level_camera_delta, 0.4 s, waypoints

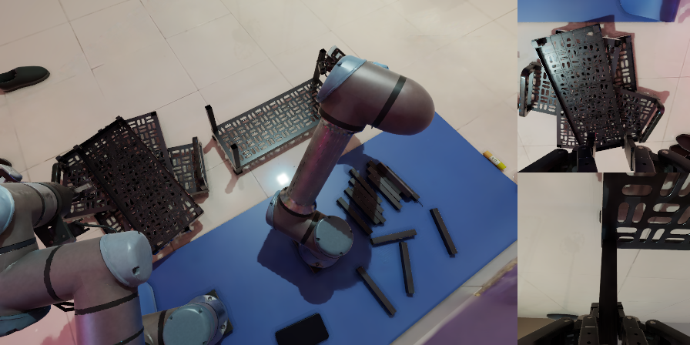R 266 841 872, -46 50 73, -85 0 -53, 22. L -423 581 190, -25 89 38, -86 -3 -50, 36. Camera 1003, 0 92 40, 100 0 0

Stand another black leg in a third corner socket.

R498504500499500500479 L500500500500500500501
